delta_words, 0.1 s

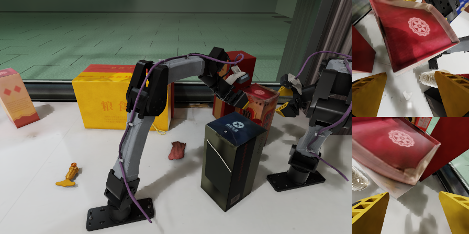R 405 405 746, -68 57 46, 34 -32 89, 87. L 241 402 732, 76 65 1, 23 -26 -94, 89. Camera 619, 0 54 84, 100 0 0

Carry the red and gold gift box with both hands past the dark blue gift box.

R left 10 down 8 near 16 tipnear 7 tipleft 3 open 1 L tipaway 0 close 1
